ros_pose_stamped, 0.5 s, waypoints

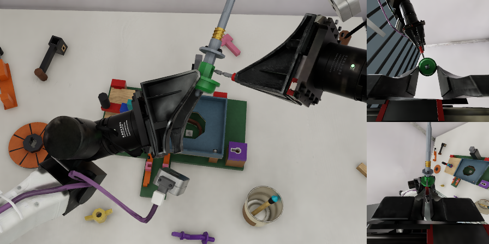R 265 -84 448, 54 75 -38, 21 -56 -80, 10. L 274 -19 405, 14 -92 36, 37 -29 -88, 52. Camera -12 22 863, 44 -4 -90, -1 -100 4
right_pose: {position: {x: 0.2648, y: -0.0837, z: 0.4476}, orientation: {x: -0.829, y: 0.042, z: -0.303, w: 0.468}}
right_gripper: {position: 0.0102}
left_pose: {position: {x: 0.2742, y: -0.0192, z: 0.4052}, orientation: {x: 0.050, y: 0.564, z: -0.800, w: 0.198}}
left_gripper: {position: 0.0521}

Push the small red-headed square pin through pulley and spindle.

right_pose: {position: {x: 0.2667, y: -0.0800, z: 0.4449}, orientation: {x: -0.832, y: 0.043, z: -0.297, w: 0.466}}
right_gripper: {position: 0.0000}
left_gripper: {position: 0.0105}
